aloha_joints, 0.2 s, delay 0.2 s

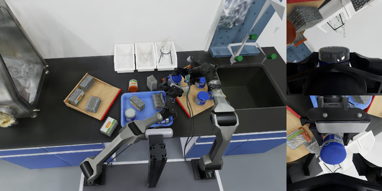R joints -1 107 -100 28 62 9, 469 -208 236, 46 41 -79, 15 84 52, 80. L joints -56 154 -130 -73 -48 94, 502 -169 156, 98 -18 0, 16 85 51, 67. Camera -174 33 1032, 55 -2 -83, -5 -100 -1
[-0.979, 2.693, -2.263, -1.272, -0.844, 1.641, 0.79, -0.009, 1.875, -1.750, 0.491, 1.077, 0.153, 0.94]

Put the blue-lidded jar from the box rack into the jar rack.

[-0.979, 2.683, -2.273, -1.225, -0.846, 1.639, 0.61, -0.008, 1.849, -1.747, 0.466, 1.074, 0.169, 0.95]
